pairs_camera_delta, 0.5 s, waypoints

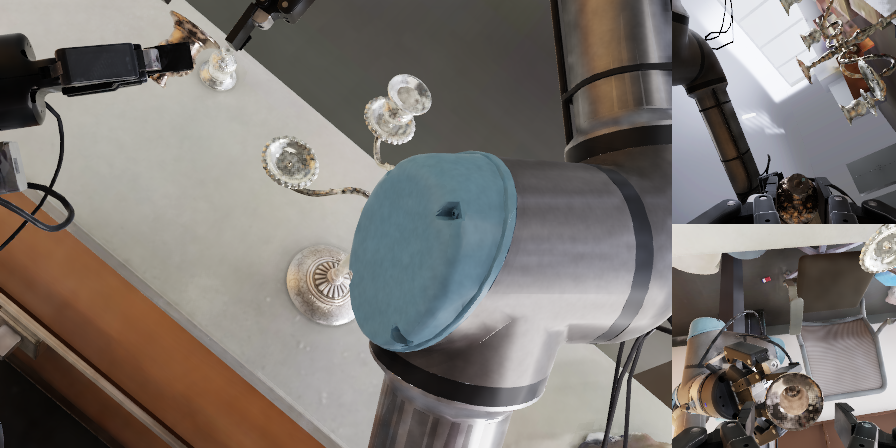R -113 -172 648, -58 82 -2, 81 57 -11, 68. L -134 -139 657, 97 -18 18, -21 -12 97, 34. Camera 847, 36 -42 -83

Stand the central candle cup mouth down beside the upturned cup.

R: position x=+57 y=+3 z=+56 rotation rx=-1.8 ry=+30.7 rz=+3.9 grip=-1 | L: position x=+0 y=+0 z=+0 rotation rx=+0.0 ry=+0.1 rz=-0.1 grip=-34
